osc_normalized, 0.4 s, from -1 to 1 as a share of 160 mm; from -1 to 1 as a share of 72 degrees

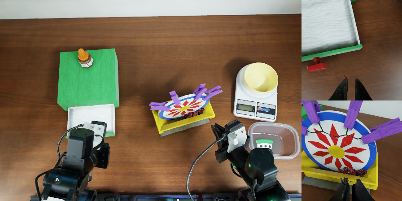R 218 -148 159, 84 43 -34, 45 -89 0, 2. L 181 209 108, 51 -12 -85, -16 -99 4, 10. Camera 28 40 906, 35 1 -94, -1 -100 -1

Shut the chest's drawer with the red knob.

[0.000, 0.000, 0.000, 0.000, 0.000, 0.000, 0.97, -0.095, 0.193, -0.204, 0.010, 0.026, 0.113, 0.78]
